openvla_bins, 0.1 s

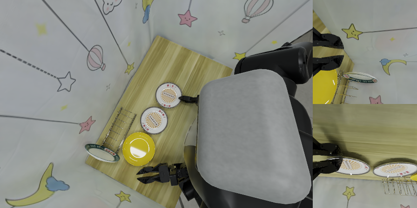R 159 -36 866, -81 -16 57, -51 -32 -80, 5. L -93 383 695, -97 20 10, -18 -96 20, 17. Camera 862, 0 -19 -98

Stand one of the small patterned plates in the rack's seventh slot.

128 127 124 128 128 128 0 143 143 129 130 130 123 51
